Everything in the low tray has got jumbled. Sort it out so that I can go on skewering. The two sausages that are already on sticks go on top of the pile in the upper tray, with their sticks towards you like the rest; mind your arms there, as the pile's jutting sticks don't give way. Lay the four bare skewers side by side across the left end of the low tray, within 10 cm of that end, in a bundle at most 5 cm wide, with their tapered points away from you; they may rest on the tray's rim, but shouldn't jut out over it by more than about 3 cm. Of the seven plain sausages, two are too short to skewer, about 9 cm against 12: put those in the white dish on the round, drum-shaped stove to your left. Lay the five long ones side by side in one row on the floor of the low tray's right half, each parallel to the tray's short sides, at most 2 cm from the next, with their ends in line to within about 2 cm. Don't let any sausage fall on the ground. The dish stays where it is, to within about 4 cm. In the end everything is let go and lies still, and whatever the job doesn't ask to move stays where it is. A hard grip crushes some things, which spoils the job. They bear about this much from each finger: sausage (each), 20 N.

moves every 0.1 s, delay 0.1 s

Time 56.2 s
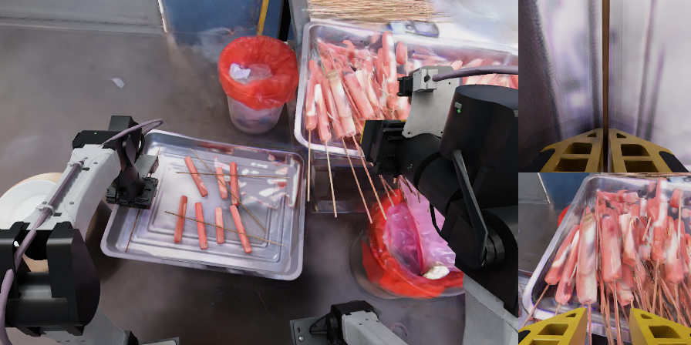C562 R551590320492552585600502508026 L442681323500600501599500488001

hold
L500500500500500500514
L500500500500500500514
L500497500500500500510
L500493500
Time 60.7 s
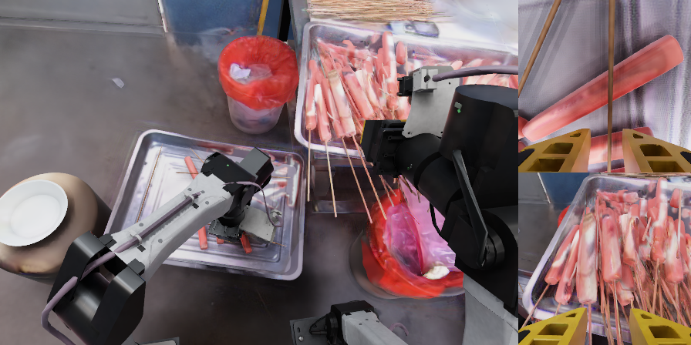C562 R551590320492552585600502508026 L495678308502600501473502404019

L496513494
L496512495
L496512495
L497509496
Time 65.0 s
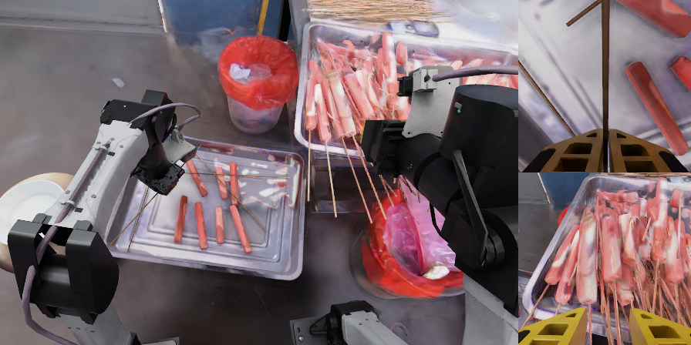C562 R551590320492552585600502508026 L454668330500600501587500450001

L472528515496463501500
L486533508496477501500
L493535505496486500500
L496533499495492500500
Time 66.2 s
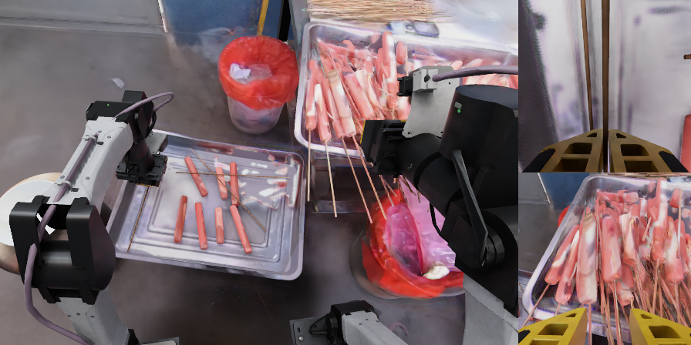C562 R551590320492552585600502508026 L446677335500600500599500487001

L497511497497499501500
L498504499
L498500500
hold
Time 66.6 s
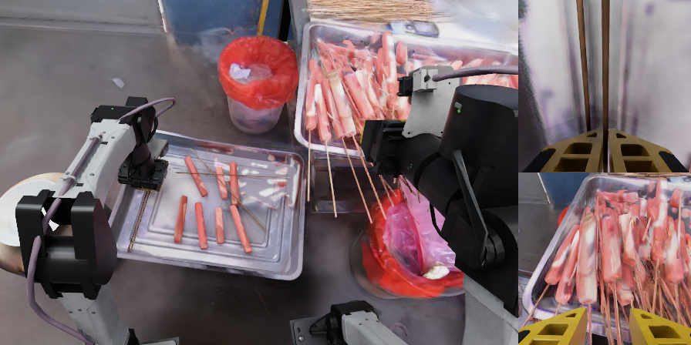C562 R551590320492552585600502508026 L446681334500600496599500488001

hold
L499500500500500500515
L499500500500500500515
L499496500500500500509
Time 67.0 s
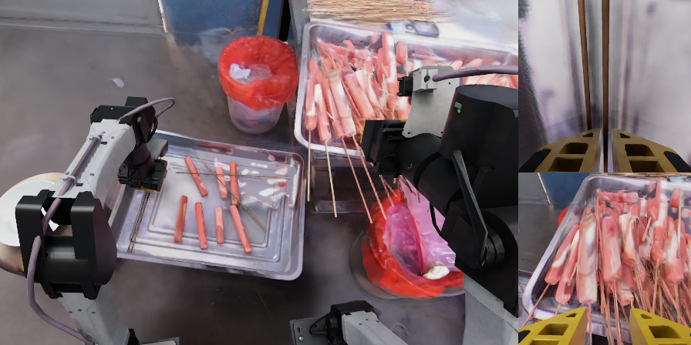C562 R551590320492552585600502508026 L446681334500600496599499488010

L498492500
L499483501
L500474502501499501500
L511469507503493501500
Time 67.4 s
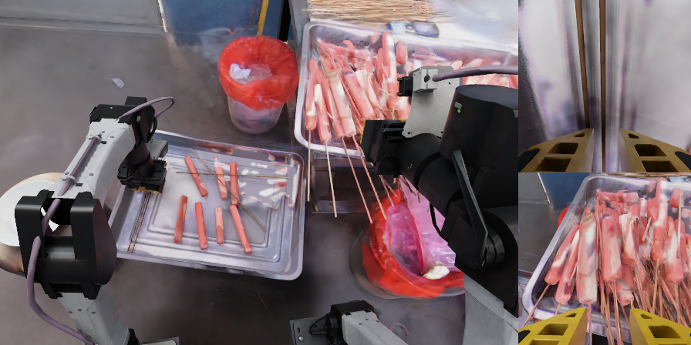C562 R551590320492552585600502508026 L446679333501600494599499488015

L522468510504487501500
L542474511504476501505
L560481512504467500505
L571487511503459500500
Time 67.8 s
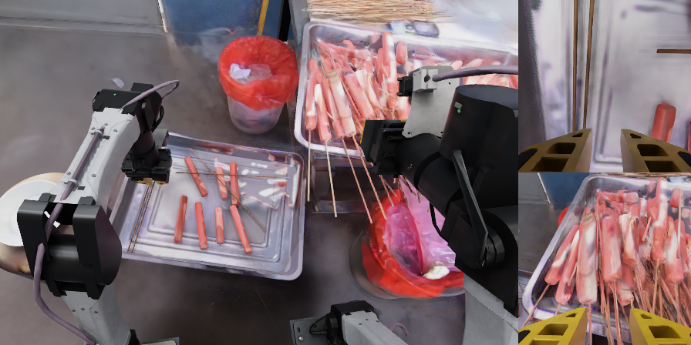C562 R551590320492552585600502508026 L453671335500600496600500503018

L574489510503452500500
L570490510503452500500
L565490509503453500500
L549491506502462500500
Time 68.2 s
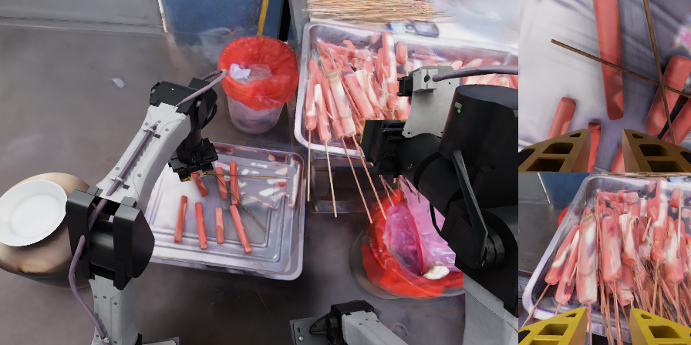C562 R551590320492552585600502508026 L475668339499600498591502541019

L535493505502470500500
L519494503502480499500
L511494502502489499500
L507494501502495499500
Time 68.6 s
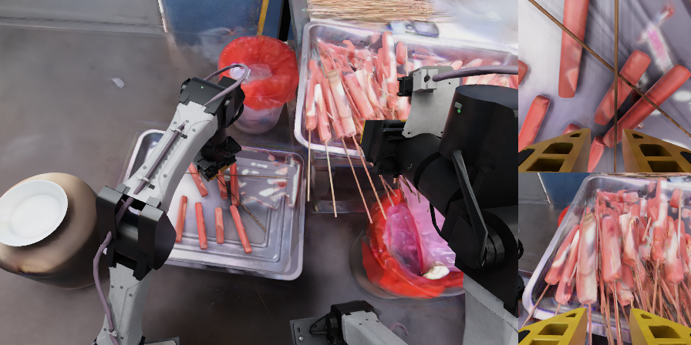C562 R551590320492552585600502508026 L485668341499600498576502565019

L507494501
L507495500
L506495500
L506495500
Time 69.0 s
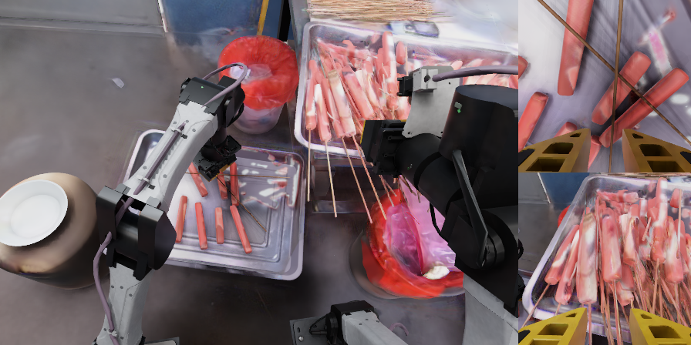C562 R551590320492552585600502508026 L485668341499600499573502568019

L505496500
L502498499
hold
hold
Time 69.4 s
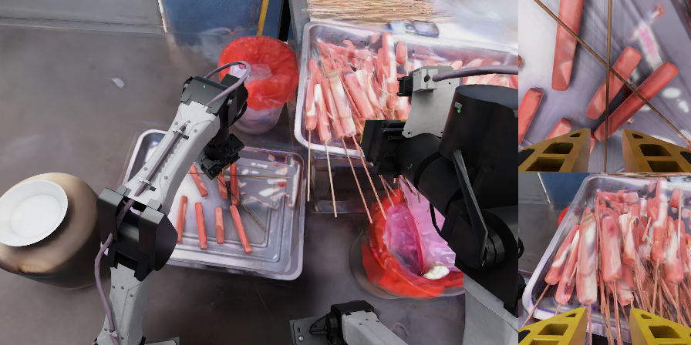C562 R551590320492552585600502508026 L487666341500600500574500568019

hold
L500505499
L500510499
L499520498
L499527497499501501500
L498525495
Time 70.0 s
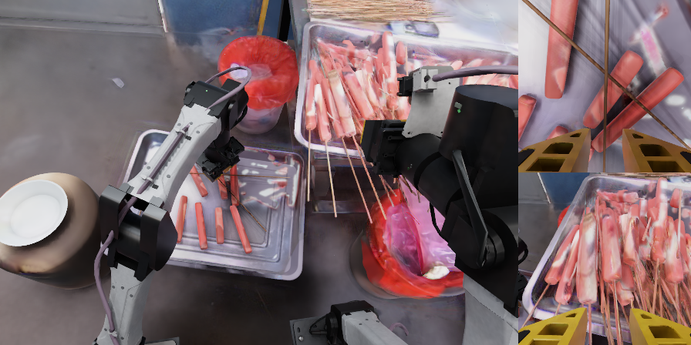C562 R551590320492552585600502508026 L487672342499600499574501568019

L498520495
L498510495
L498502496
L499496497
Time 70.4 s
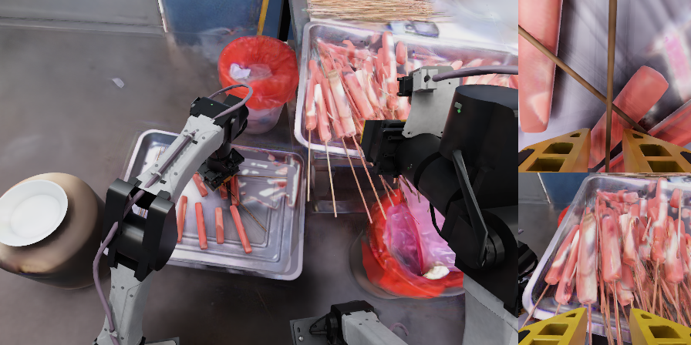C562 R551590320492552585600502508026 L487681341498600497574503568019

L499496497
L499496497
L499496497
L499496497
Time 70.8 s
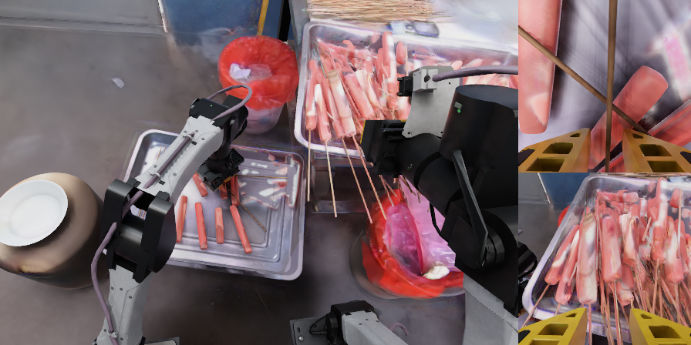C562 R551590320492552585600502508026 L487681341499600498574502568019

L499496497
L499496497
L499496498
L499497499500501500481
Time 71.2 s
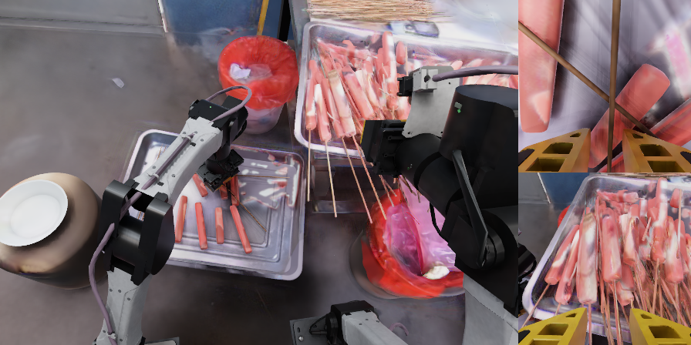C562 R551590320492552585600502508026 L486681341499600499574502568019

L499497500500501500481
L499494500
L500491501
L500482502
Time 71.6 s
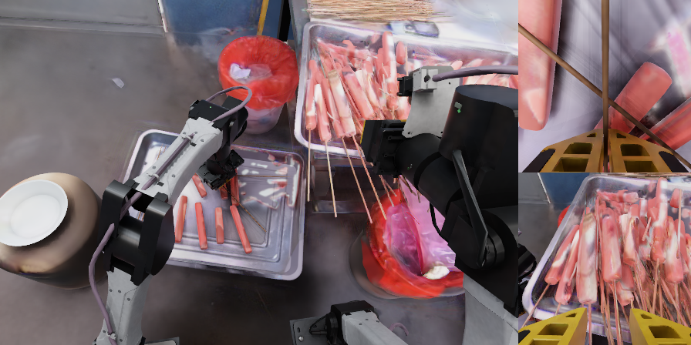C562 R551590320492552585600502508026 L486681340499600498574502567001

L501475504
L503470508504500498500
L502471508504500498500
L502477507503500499500
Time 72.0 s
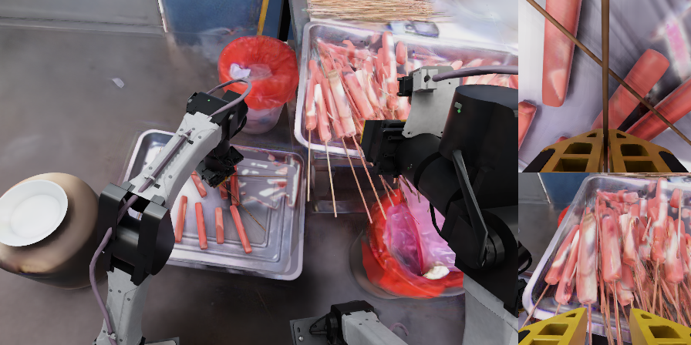C562 R551590320492552585600502508026 L486675339498600497574503567001

L502483507
L502491507
L502498506
L501502506
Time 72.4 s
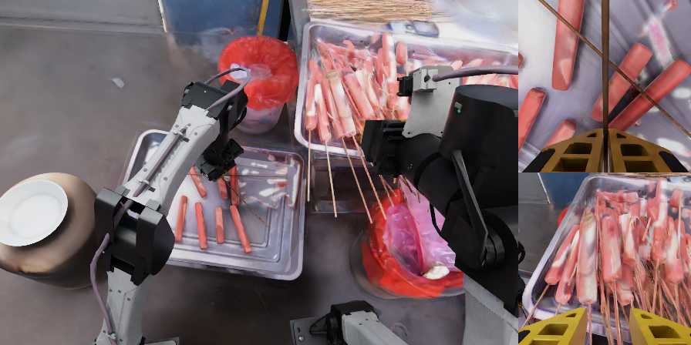C562 R551590320492552585600502508026 L486668340499600500574501567001

L501504505
L501504505
L501504505
L500505504
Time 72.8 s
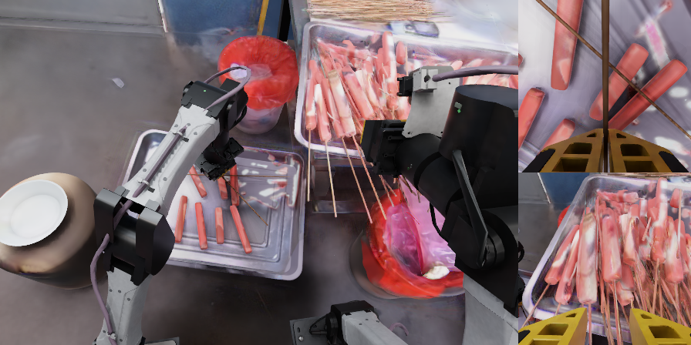C562 R551590320492552585600502508026 L486668340500600500574500567001

L500506503
L499506501
L499504501
hold
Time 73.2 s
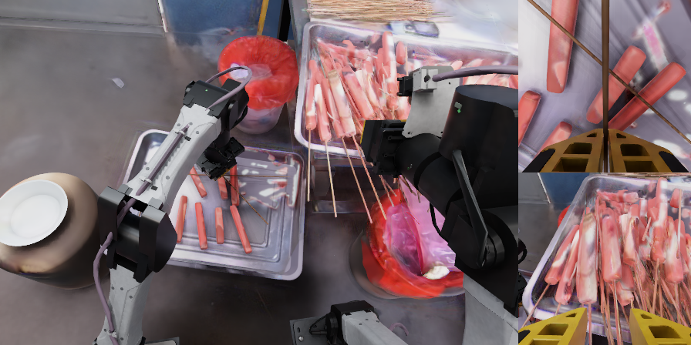C562 R551590320492552585600502508026 L487669341499600500574501567001

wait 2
L493501500500504499500
L486501499499508499500
L469502496497519498500
L453500496496527496500
